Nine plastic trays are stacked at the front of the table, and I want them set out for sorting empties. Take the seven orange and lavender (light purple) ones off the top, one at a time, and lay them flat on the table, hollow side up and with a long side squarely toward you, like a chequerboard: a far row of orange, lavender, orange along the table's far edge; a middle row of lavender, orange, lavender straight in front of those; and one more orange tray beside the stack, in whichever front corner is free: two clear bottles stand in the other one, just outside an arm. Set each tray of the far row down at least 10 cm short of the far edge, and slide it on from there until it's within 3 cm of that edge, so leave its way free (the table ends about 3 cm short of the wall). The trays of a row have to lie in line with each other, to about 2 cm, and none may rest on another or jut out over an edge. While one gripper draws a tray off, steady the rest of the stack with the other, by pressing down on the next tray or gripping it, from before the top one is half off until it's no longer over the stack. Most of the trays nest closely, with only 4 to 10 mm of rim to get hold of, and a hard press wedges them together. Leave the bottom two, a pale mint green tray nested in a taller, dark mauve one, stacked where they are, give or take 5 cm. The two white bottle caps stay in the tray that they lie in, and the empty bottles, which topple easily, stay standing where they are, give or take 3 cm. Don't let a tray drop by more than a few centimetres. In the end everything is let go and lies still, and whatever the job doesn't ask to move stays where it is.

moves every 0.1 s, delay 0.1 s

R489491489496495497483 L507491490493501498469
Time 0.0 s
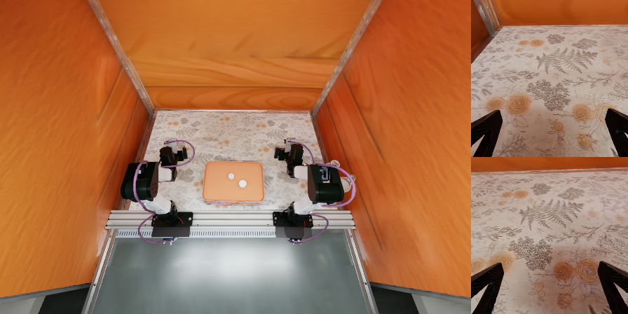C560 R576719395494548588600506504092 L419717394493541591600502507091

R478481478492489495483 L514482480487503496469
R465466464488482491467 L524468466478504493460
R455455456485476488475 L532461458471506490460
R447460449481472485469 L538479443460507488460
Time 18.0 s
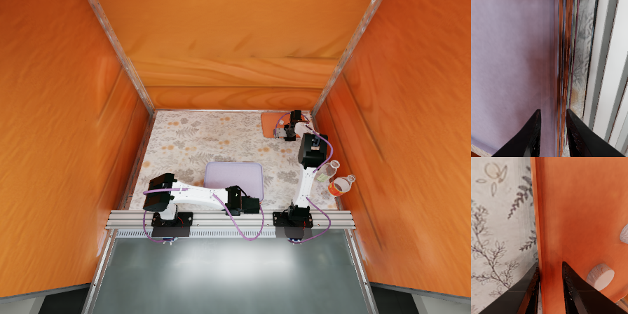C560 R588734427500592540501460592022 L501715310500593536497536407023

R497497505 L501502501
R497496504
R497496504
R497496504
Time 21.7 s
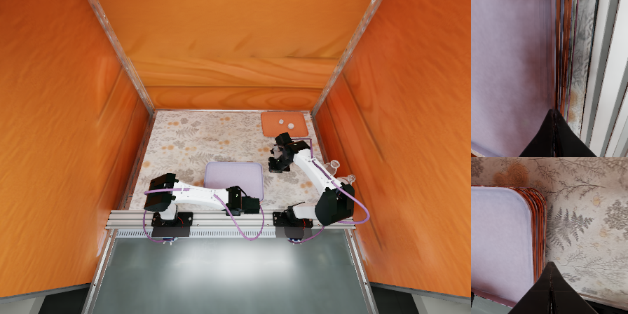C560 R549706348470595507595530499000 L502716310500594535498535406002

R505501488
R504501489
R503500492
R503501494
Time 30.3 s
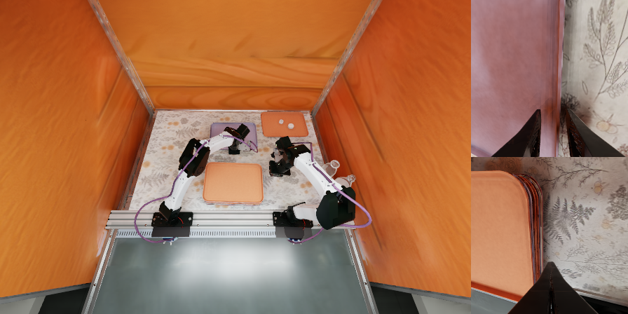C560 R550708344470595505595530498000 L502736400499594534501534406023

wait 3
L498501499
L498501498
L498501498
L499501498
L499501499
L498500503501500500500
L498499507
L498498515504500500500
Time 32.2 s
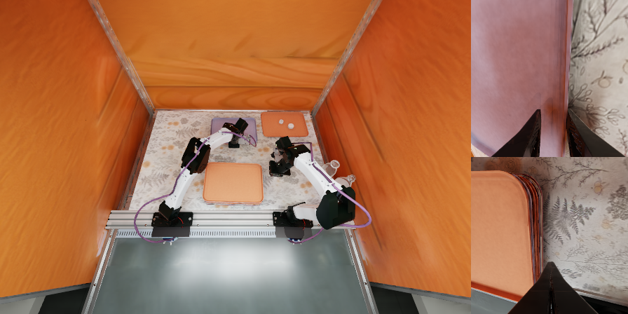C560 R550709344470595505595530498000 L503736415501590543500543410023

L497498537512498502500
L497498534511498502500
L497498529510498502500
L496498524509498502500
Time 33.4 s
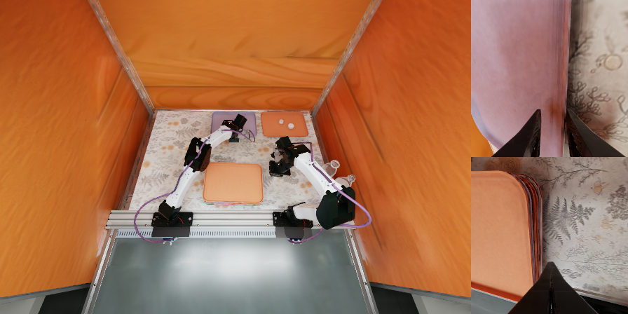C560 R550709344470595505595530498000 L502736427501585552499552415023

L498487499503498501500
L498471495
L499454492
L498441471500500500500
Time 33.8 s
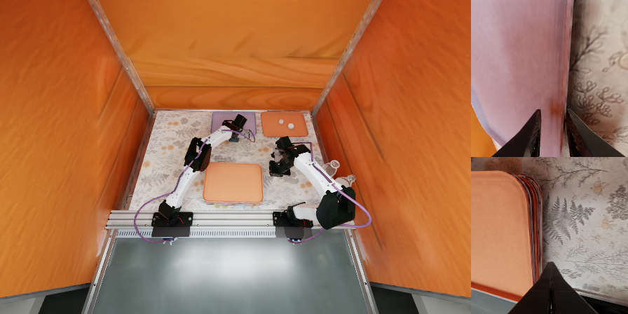C560 R550709344470595505595530498000 L501735427499585553499553415023

L499430451499500499500
L497427431498500498500
L504425422499500497500
L505436417498500496500
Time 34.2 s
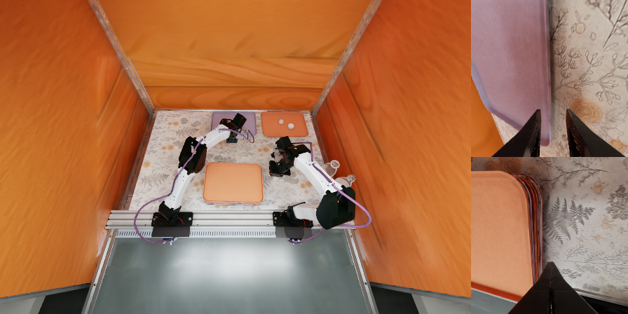C560 R550709344470595505595530498000 L499723415497586551498551414023

L500449415496499497500
L494464413495498499500
L491471411494497499500
L490477410495497499500
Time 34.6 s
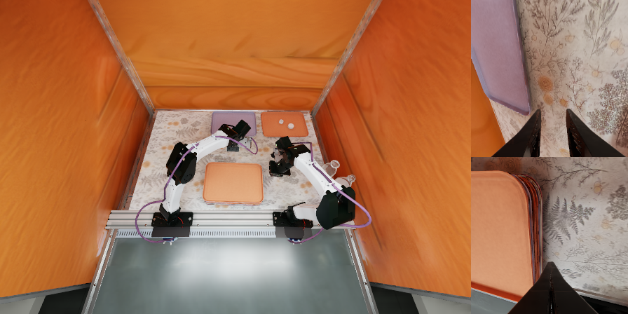C560 R550709344470595505595530498000 L501711387500588547496547412023

L489480410495497499500
L488482411495497499500
L487484411495496499500
L485485412495495499500
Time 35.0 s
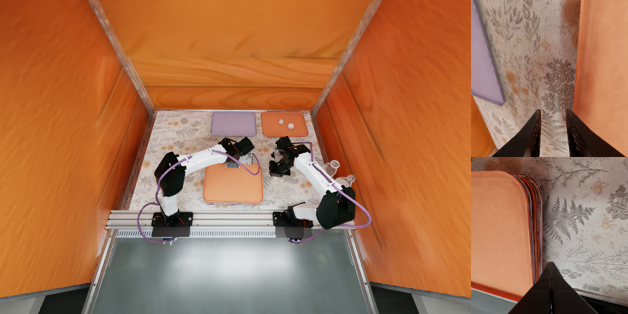C560 R550709344470595505595530498000 L502709361502590543495543410023

L482487412495495500500
L480487415495495500500
L478488417495494500500
L477489430495494501500
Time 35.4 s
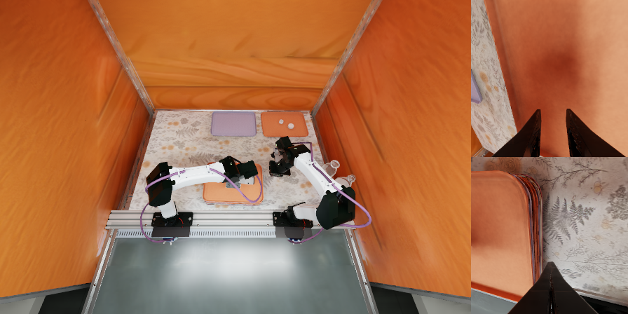C560 R550709344470595505595530498000 L503708334503592539493539408023

L476490441496493501500
L476491464497493502500
L476491479498494502500
L478490490498495502500
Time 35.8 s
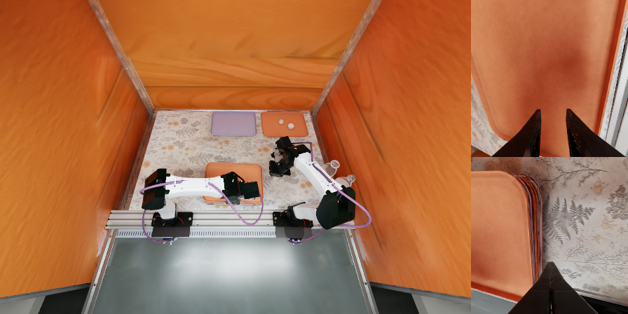C560 R550709344470595505595530498000 L502708321503593537496537407023

L480490492499497502500
L481489493499498502500
L481489494
L484491494
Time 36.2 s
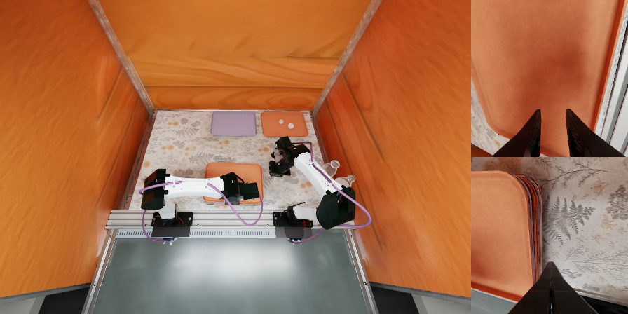C560 R550709344470595505595530498000 L500706320502593537499537407023

L488495495
L493500496
L496502498
hold
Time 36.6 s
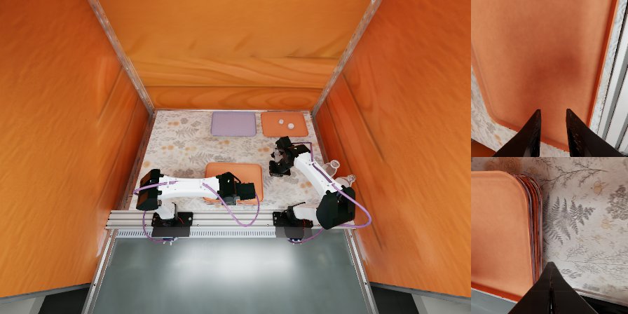C560 R550709344470595505595530498000 L496705319500593537498537407023

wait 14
L504505493
L507510486
L512517477
L516523472
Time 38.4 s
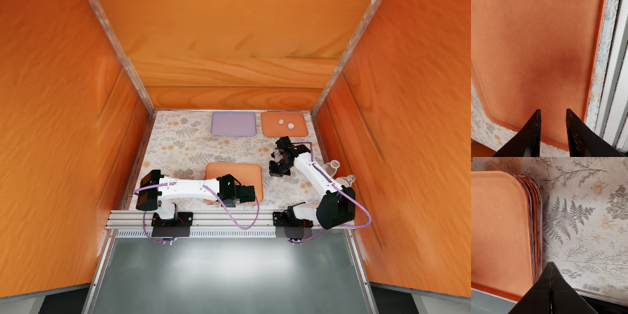C560 R550709344470595505595530498000 L497706315500593536496536407023

L515529479
L512530488500496499500
L509526498500496498500
L508522503500497497500
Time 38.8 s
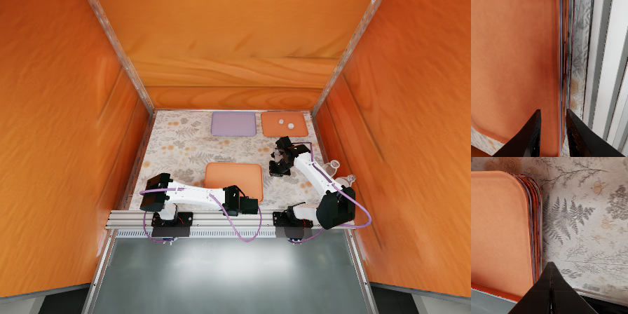C560 R550709344470595505595530498000 L499713310499593536495536407023

L508518504500497498500
L508516505
L508512503
L506510503
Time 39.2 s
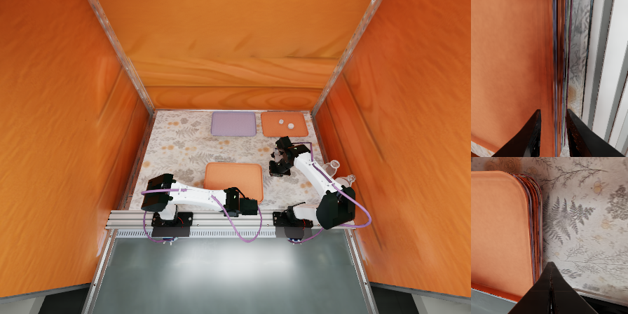C560 R550709344470595505595530498000 L500716309501593536496536407023

L504508503
L503508504
L502508504
L502508503
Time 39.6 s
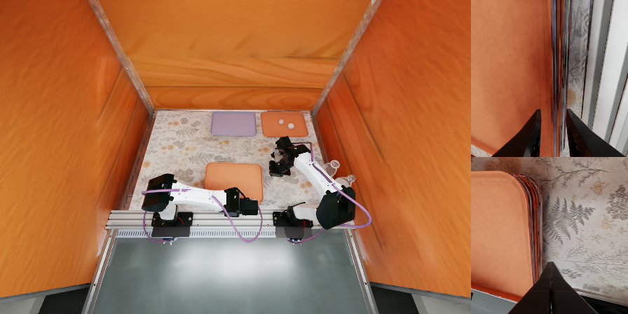C560 R550709344470595505595530498000 L501717310502593536496536407023

L502506503
L502503502
L501501501
hold
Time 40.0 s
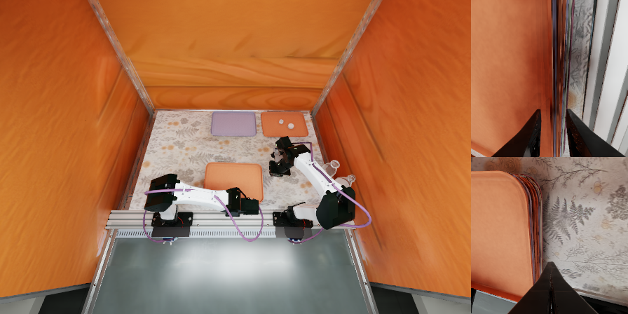C560 R550709344470595505595530498000 L501719310500593536497536407023

hold
hold
hold
L500499500500500500478
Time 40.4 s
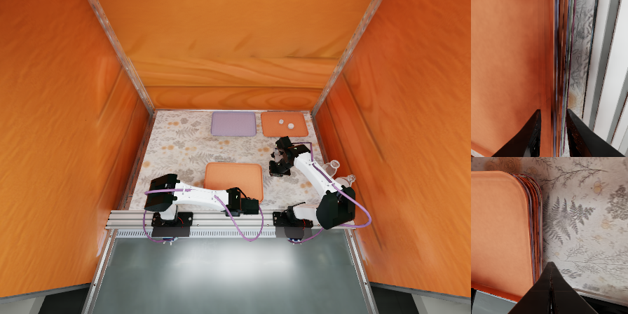C560 R550709344470595505595530498000 L501719310500593536498536407023

L500499500500501500478
L500500500500501500494
hold
hold
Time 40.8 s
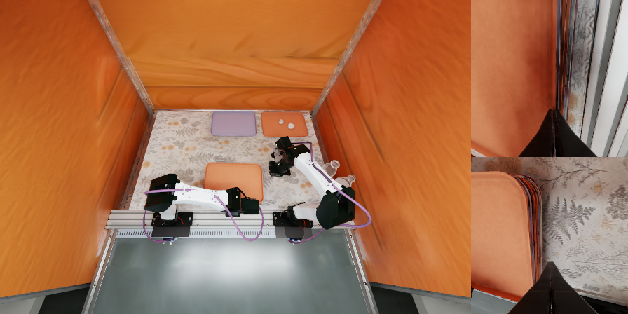C560 R550709344470595505595530498000 L501719310500593536497536407002

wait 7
L500491500502500500499
L499483500504500500499
L500477500505500499499
L500470502506499499499
L486471505505499499499
L472474508505499499499
R487504497 L453478513504499500499
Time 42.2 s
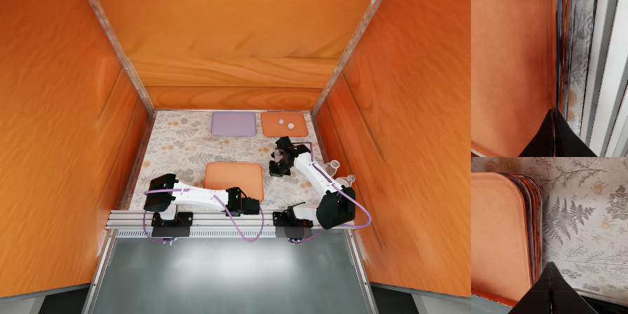C560 R550709344470595505595530498000 L500715310502593536498536407002

R475507494 L440482515503500501499
R458512490 L444485516503500502499
R448518488 L452487514502501502499
R454526490499503499500 L471489510502502502499
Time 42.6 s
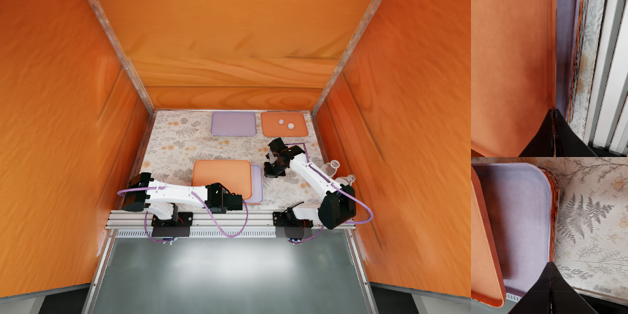C560 R539710341470595503595530502000 L483712313503593536500536407002

R464531495500505499500 L483491507503502503499
R477532500501506500500 L492492505503502503499
R485530501502505500500 L494493504503501502499
R491522501503503501500 L494493504503501502499
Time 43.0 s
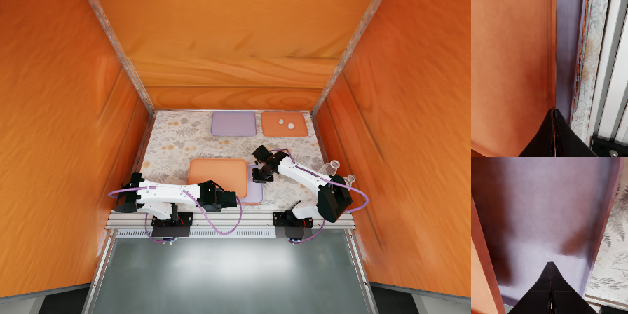C560 R531718338471596502596529499000 L481712314502594535499535406002

R493516500503502501500 L494493505504500502499
R495510499 L494493505504500502499
R497508499 L496493505504500501499
R498508498 L499493505504500499499
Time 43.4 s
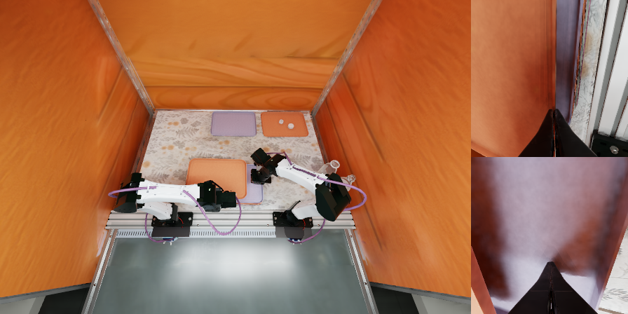C560 R529721339470595504595530497000 L479712314500594535498535406002

R499508497 L501493504503500499499
R500508497 L502495503
R500508496 L503497502
R500507496 L504498501
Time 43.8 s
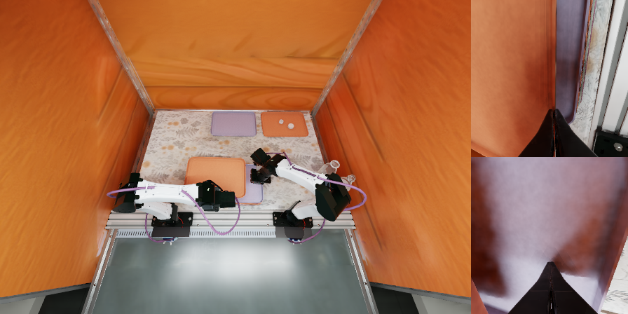C560 R529721339470595505595530497000 L478710315500593537498537407002

R501507496 L503499501
R501508496 L502500500
R501508496
R501507496
R501507496
R501507496 L497500507
R501507496 L492500515
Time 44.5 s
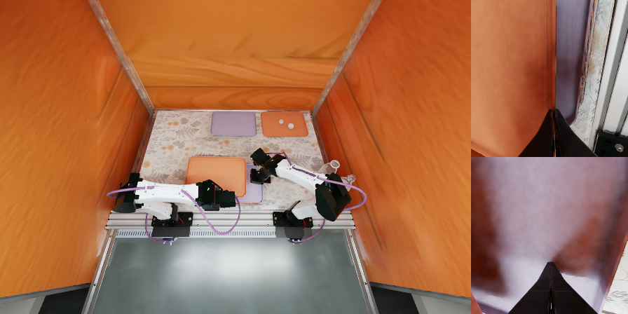C560 R528721339470595505595530497000 L479710315500593538497538407002

R501507496 L485500527
R501507496 L480500534
R501507496 L475503540
R501507496 L475506542498504499499
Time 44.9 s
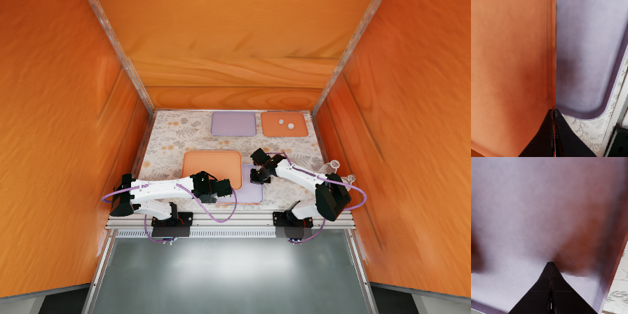C560 R528721339470595505595530497000 L471708327497592539502539408002

R501507496 L477506544498505498499
R501507496 L480506544497507497499
R501507496 L482506547497508496499
R501507496 L483506551497509495499
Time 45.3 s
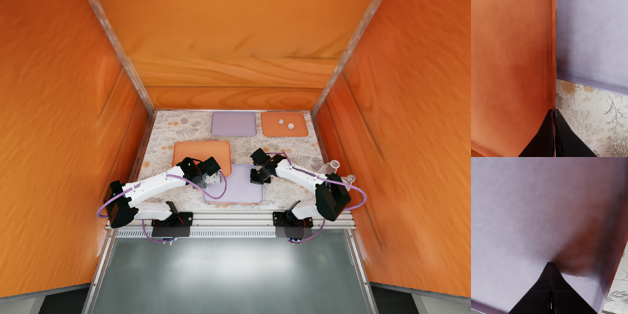C560 R528721339470595505595531497000 L458708343492593537505538407002

R501507496 L483505557498510494499
R501507496 L484504563499511494499
R501507496 L485503568501511492499
R501507496 L485502571503511491499
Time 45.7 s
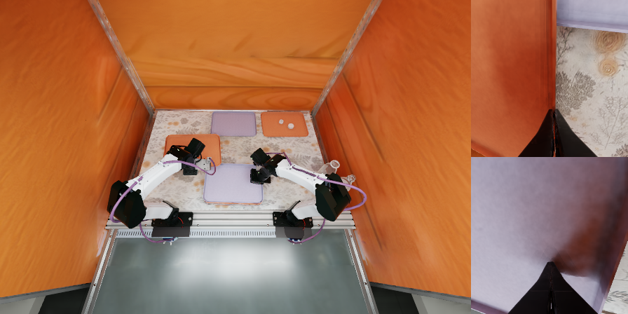C560 R528721339470595505595531497000 L444710360489594531506532405002

R501507496 L482509568504510491499
R501507496 L479515564505510491499
R501496496 L478522556505510491499
R501485496 L478524551506509491499
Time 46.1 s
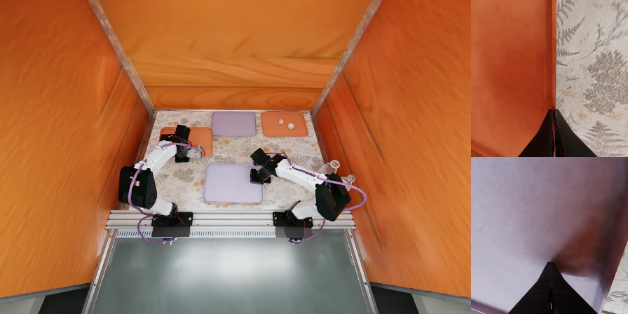C560 R528721339470595505595530497000 L431715375490595528505529404002

R496472491501487494514 L480524547508509491499
R490461487502476489510 L482523545509508491499
R485462481504464484516 L486521543509508491499
R489476474503458478507 L489519542509507491499
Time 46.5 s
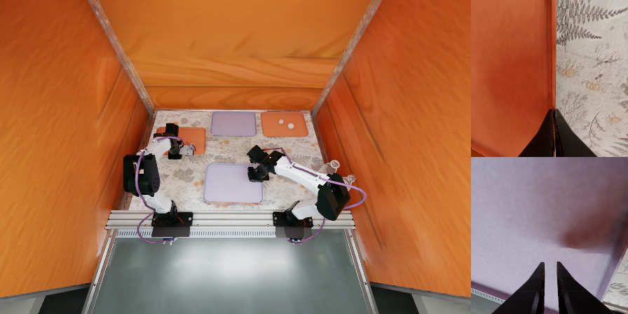C560 R523712339471596506595528510013 L420724382491596526504527404002

R496490470505455475508 L498518540509507491499
R499494472508454475500 L504519538508506492499
R498496476513453477500 L509519532507505492499
R496497480516453479500 L511519527505504492499
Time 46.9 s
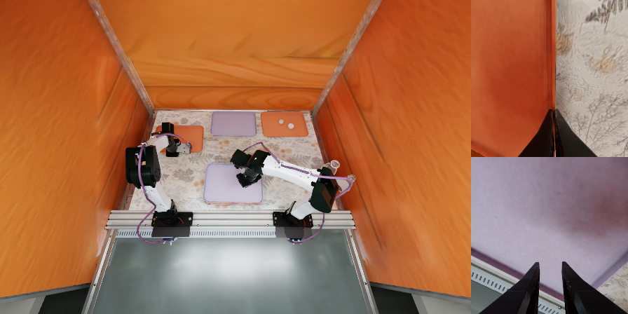C560 R516707331487599504585509552022 L416730391493595529502529404002

R494498483518453481500 L510517520504503493499
R492498486519453481500 L510515516503503493499
R490496488519454482500 L510512511503503493499
R489496490519455483500 L510510509503503493499
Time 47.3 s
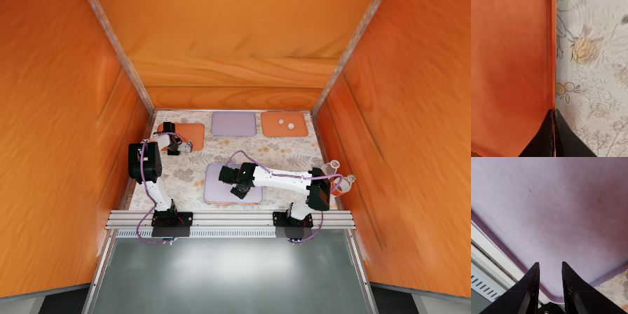C560 R510708324497598517552487585022 L416733395494595530501531405002

R491495493517461485500 L510508508503503493499
R493495495515466486500 L510508508503503493499
R496495501511477490500 L510508508503503493499
R498495503508486493500 L510508508503503493499
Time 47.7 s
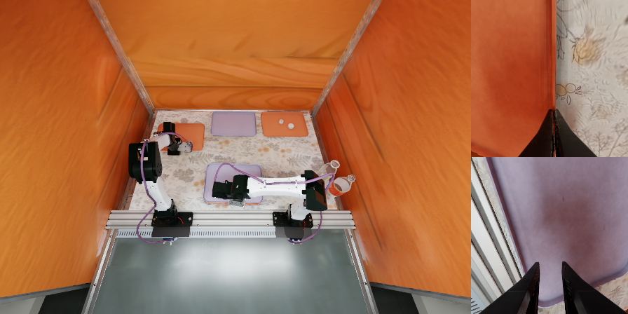C560 R506708319499595532512469594022 L416734395494595531501531405002

R501495505505492495500 L509507507502502494499
R500496503504495497500 L507504504502502495499
R500496502503496497500 L506504502501501496521
R500496501502496497500 L506504500500501496521
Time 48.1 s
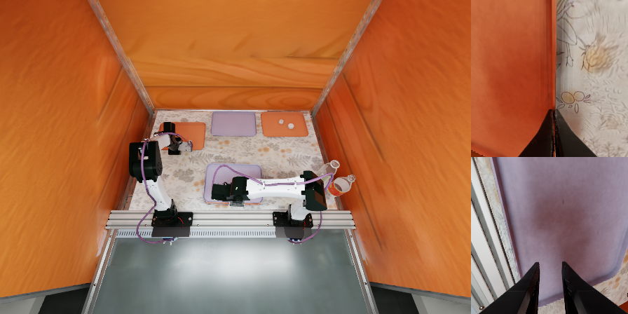C560 R506707320500594534508466594022 L417735398498594534500534406008

R501497501502497497500 L504504497499500497515
R503499500501498497500 L502502495
R505500499 L500502494
R504500499 L499502494
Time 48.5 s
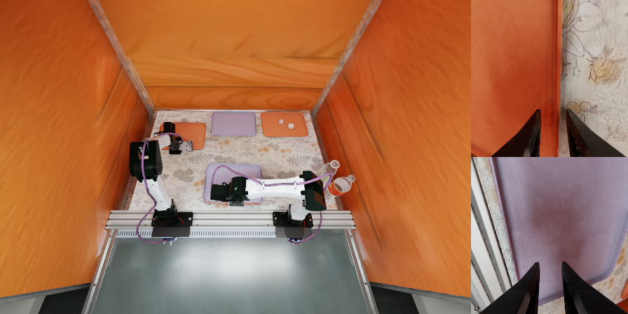C560 R505706321500593536505464593022 L419735399501594535500535406023

R503500499 L499502494
L499501495
L498500496
L498500499
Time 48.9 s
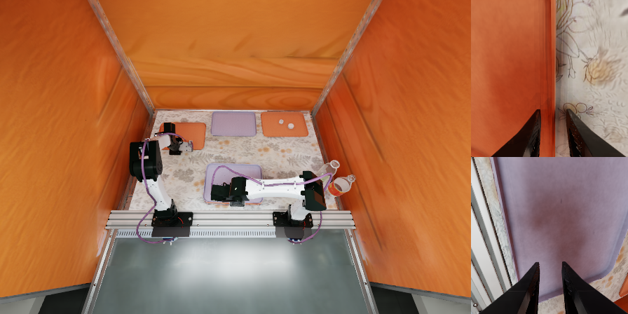C560 R506706320501593536504464593022 L419736398501594534500534406023

L499501501
L499502502
L499502504
L499502504
L499502504
L499502504
L499502504
L499502502
L499502500
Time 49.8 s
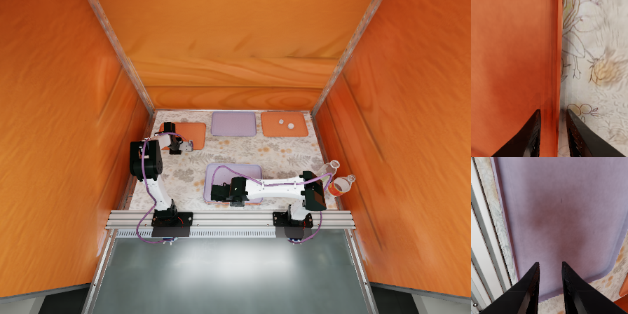C560 R506706320501593536504464593022 L419736399501594534501534406023

L499502499
L499502499
R495505494 L498500502
R492509487 L496498506501500501500
R487516478 L495497513502500501500
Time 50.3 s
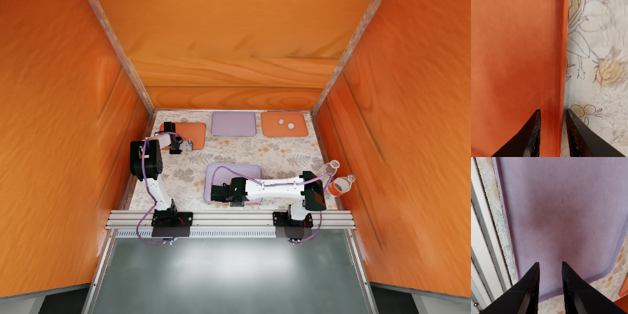C560 R506707319502593536503464593022 L418736400501594534501534406023

R483520474500503502500 L494495518503500501500
R484522481500504503500 L495495524503500501500
R485522490500505505500 L496496528503500501500
R488519500500505506500 L497496529504500501500
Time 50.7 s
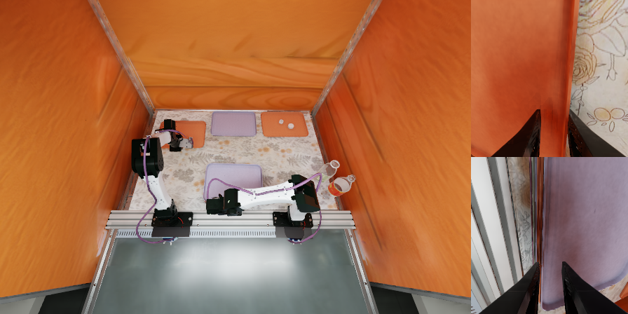C560 R502713311504593536500464593022 L418736407501593535501535407023

R493519503500504505500 L497496529504500501500
R497519505500503503500 L498496528503500501500
R499518506500503502500 L499496530503500501500
R498514505500503502500 L499496528503500501500
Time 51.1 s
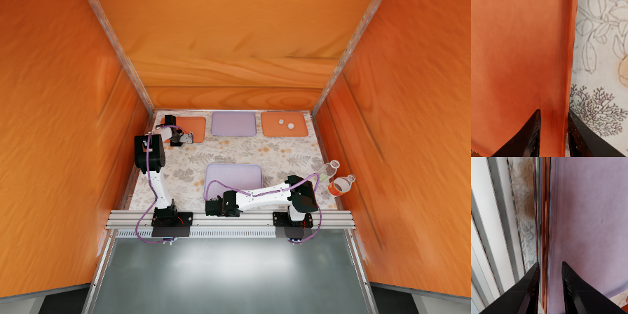C560 R501717311502593536501464593022 L417736416501592539501539408023

R499511503500503502500 L500496525
R500509504500503502500 L499496520502500501500
R501509503 L500496518
R501509503 L500497513
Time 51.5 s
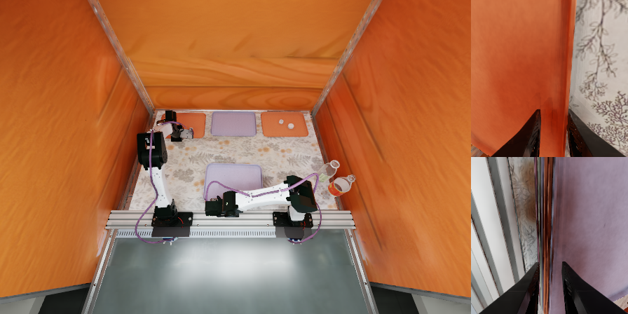C560 R500717311501593536502464593022 L416735423500592540502540408023

R501508504 L500496512502500501500
R501506503 L500496507
R500504503 L501496504
R500502502 L501496504
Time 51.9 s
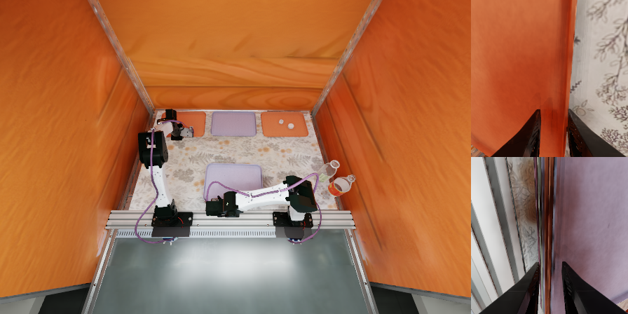C560 R500719312501593536504464593022 L416736426500591540502540409023

L500496504
L500496504
L501496504
L501496504
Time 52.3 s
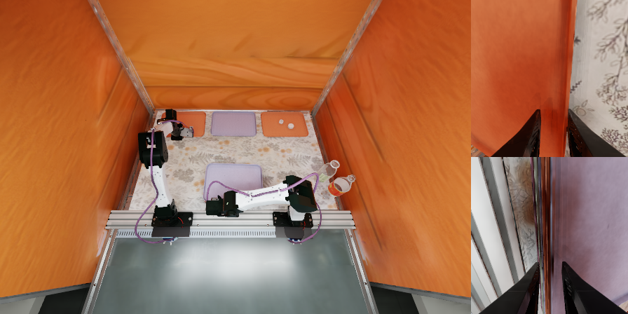C560 R500719312500593536505464593022 L416736426500591541502541409023

L501497503
L501496503
L501497503
L501497502
L501497502
L500497502
